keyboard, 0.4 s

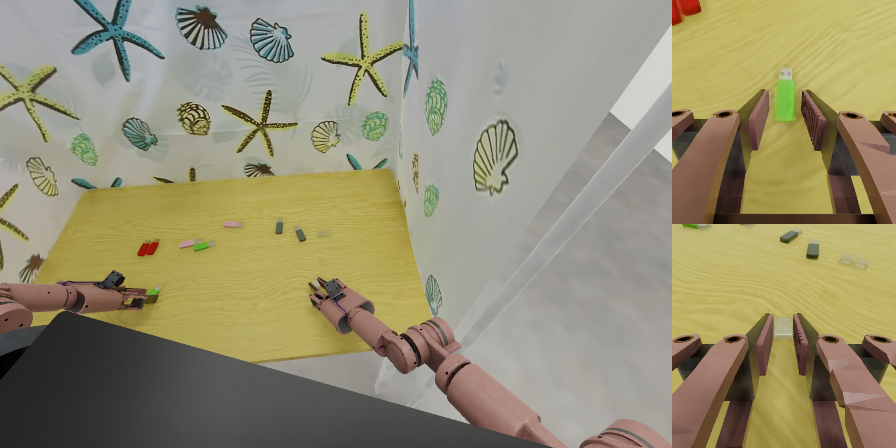R -47 711 395, -46 56 69, 83 -1 56, 17. L -464 710 365, 21 86 46, 91 0 -41, 30. Base. Head 15 50. Camera 728, 0 77 64, 100 0 0

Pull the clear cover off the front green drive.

R> r1 w1 z13
